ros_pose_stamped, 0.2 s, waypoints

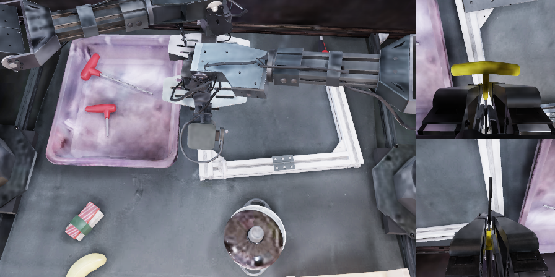R 138 -4 115, 20 0 -98, -1 100 0, 1. L 182 -4 122, -6 1 -100, -2 -100 -1, 7. Camera -232 -25 778, 40 2 -92, 5 -100 0
right_pose: {position: {x: 0.1381, y: -0.0036, z: 0.1149}, orientation: {x: -0.003, y: 0.995, z: -0.001, w: 0.101}}
right_gripper: {position: 0.0011}
left_pose: {position: {x: 0.1818, y: -0.0035, z: 0.1220}, orientation: {x: -0.999, y: 0.009, z: 0.031, w: 0.004}}
left_gripper: {position: 0.0073}

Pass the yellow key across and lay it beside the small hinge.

right_pose: {position: {x: 0.1382, y: -0.0035, z: 0.1178}, orientation: {x: -0.003, y: 0.995, z: 0.004, w: 0.102}}
right_gripper: {position: 0.0000}
left_pose: {position: {x: 0.1817, y: -0.0037, z: 0.1209}, orientation: {x: -0.999, y: 0.009, z: 0.031, w: 0.004}}
left_gripper: {position: 0.0000}
